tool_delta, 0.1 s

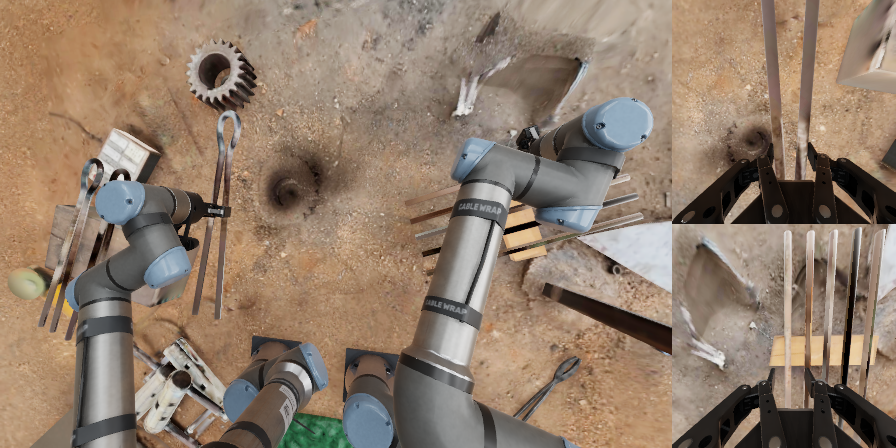R 319 798 139, 0 100 0, 29 0 -96, 48. L -446 760 35, 0 100 0, -99 0 13, 54. Camera 956, -16 99 0, 99 16 0

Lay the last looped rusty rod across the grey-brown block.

R500500500500500500499 L542610502500500507460
